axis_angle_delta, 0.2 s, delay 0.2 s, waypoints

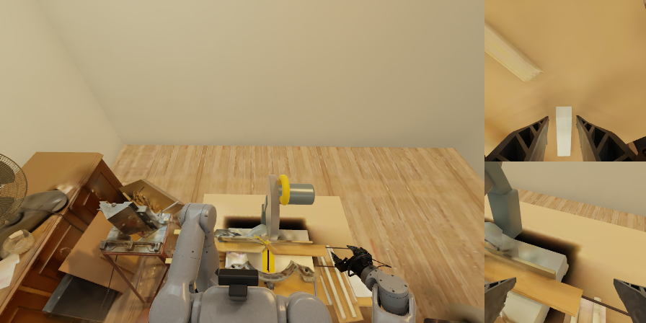R 249 -419 299, 76 25 -60, 33 -94 2, 78. L 172 211 14, 20 27 -94, -81 58 0, 22. Camera -80 -26 1239, 66 4 -75, 3 -100 -2

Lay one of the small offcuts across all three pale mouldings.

left position: 0.0 0.1 -0.2; rotation: 0.85 0.39 0.36 0.1; gripper: 2.1
